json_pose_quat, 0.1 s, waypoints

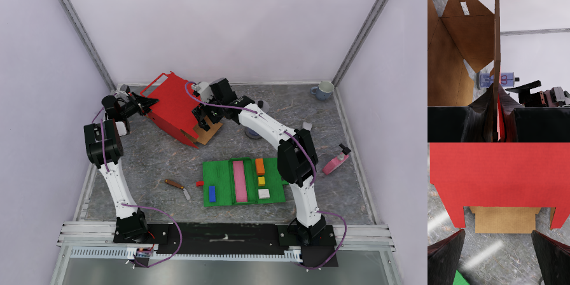R 430 64 154, 42 62 -67, 81 -59 -3, 86. L 542 296 130, 69 -73 -3, -4 -7 100, 2. Camera -153 -5 970, 50 4 -87, 2 -100 -4
{"right": {"position": [0.430, 0.064, 0.154], "rotation": [0.199, -0.816, -0.409, -0.357], "gripper": 0.086}, "left": {"position": [0.542, 0.296, 0.130], "rotation": [0.637, 0.676, 0.238, 0.283], "gripper": 0.002}}

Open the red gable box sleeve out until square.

{"right": {"rotation": [0.199, -0.816, -0.408, -0.358]}, "left": {"position": [0.542, 0.297, 0.123], "rotation": [0.660, 0.659, 0.255, 0.254], "gripper": 0.000}}
